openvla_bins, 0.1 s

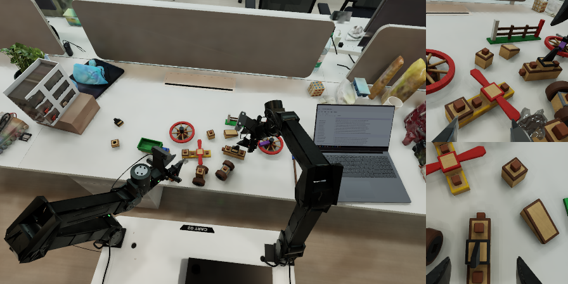R 115 -16 911, -62 21 76, 32 -81 48, 52. L -136 67 867, 60 -48 64, 80 41 -44, 41. Camera 888, 2 -52 -85

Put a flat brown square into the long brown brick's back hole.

126 129 128 121 146 115 153 128 128 128 128 128 128 118
